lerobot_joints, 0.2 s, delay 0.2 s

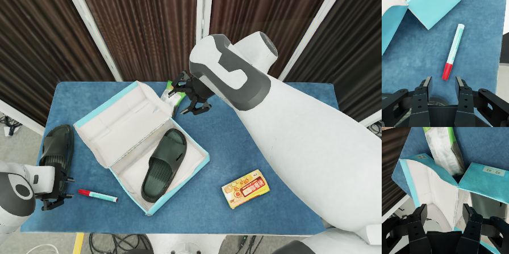R joints 12 28 5 -102 49 124 -24, 599 68 195, -12 65 -75, -60 -65 -47, 55. L joints 26 -8 2 -163 -24 150 85, 315 393 103, 6 -20 -98, -98 -17 -3, 36. Camera 256 -8 868, 36 4 -93, 9 -100 -1
{"right_j1.pos": 12.3, "right_j2.pos": 28.1, "right_j3.pos": 5.2, "right_j4.pos": -101.8, "right_j5.pos": 48.9, "right_j6.pos": 123.9, "right_j7.pos": -23.8, "right_grip.pos": 65, "left_j1.pos": 25.5, "left_j2.pos": -8.3, "left_j3.pos": 2.3, "left_j4.pos": -163.2, "left_j5.pos": -23.9, "left_j6.pos": 150.4, "left_j7.pos": 84.5, "left_grip.pos": 43}

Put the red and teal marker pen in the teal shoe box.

{"right_j1.pos": 12.3, "right_j2.pos": 28.1, "right_j3.pos": 5.2, "right_j4.pos": -101.8, "right_j5.pos": 48.9, "right_j6.pos": 123.9, "right_j7.pos": -23.7, "right_grip.pos": 65, "left_j1.pos": 23.6, "left_j2.pos": -6.9, "left_j3.pos": 2.6, "left_j4.pos": -161.6, "left_j5.pos": -21.7, "left_j6.pos": 144.2, "left_j7.pos": 97.4, "left_grip.pos": 42}
